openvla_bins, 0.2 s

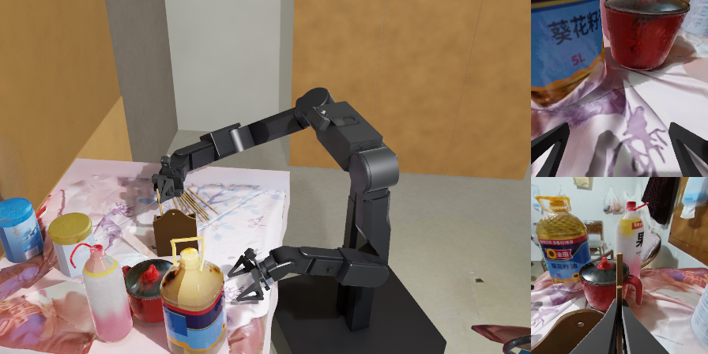R -337 73 1758, -17 59 -79, -99 -9 14, 4. L -90 329 1656, -88 47 -2, -31 -54 78, 99. Base. Camera 1270, 0 -83 -56

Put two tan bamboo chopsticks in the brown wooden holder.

126 137 135 127 130 128 0 128 128 128 128 128 128 253 128 128 128
